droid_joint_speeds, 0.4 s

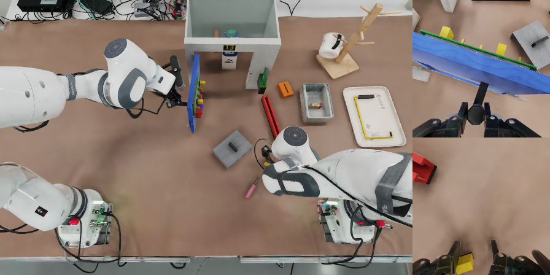R joints -43 -18 114 -163 52 162 72, 173 -251 15, 1 -3 -100, -76 -65 2, 43. L joints -31 -5 -13 -141 -28 153 55, 381 140 211, 9 -36 -93, -97 -24 0, 23. Camera -89 21 1043, 35 1 -94, 0 -100 -1

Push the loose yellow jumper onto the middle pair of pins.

[0.01, 0.00, 0.00, -0.01, 0.00, 0.01, 0.00, 0.50, 0.00, 0.00, 0.00, 0.00, 0.00, 0.00, 0.00, 1.00]
